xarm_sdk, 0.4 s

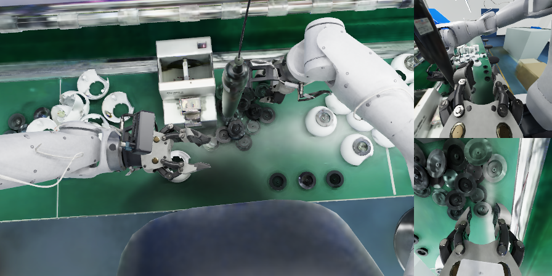R 490 -151 15, 3 34 -94, 100 -9 0, 50. L 305 5 218, -10 -99 10, -99 10 0, 37. Camera 185 10 904, 21 -1 -98, -7 -100 0
right.set_servo_cartesian([489.7, -150.5, 14.9, -179.9, -20.1, 84.6])
right.set_gripper_position(353)
left.set_servo_cartesian([305.2, 5.3, 218.3, -0.9, -84.1, 85.0])
left.set_gripper_position(259)

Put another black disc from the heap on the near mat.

right.set_servo_cartesian([488.6, -150.2, 12.6, -179.7, -20.0, 84.7])
right.set_gripper_position(276)
left.set_servo_cartesian([305.1, 5.2, 218.0, -0.4, -84.1, 84.5])
left.set_gripper_position(261)
